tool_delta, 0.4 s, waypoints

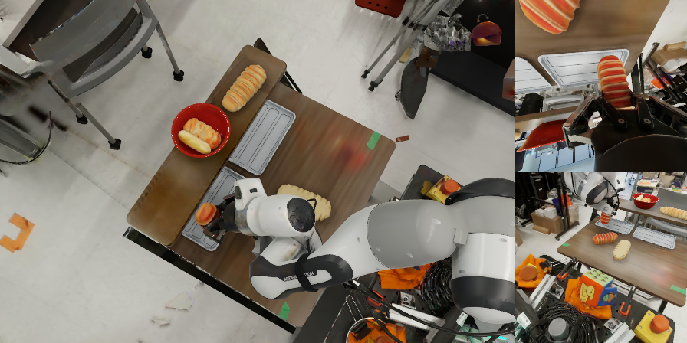R -124 1080 218, -61 78 14, -45 -20 -87, 55. Camera 1204, 0 95 31, 100 0 0

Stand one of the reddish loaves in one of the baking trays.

R502497524499500501463
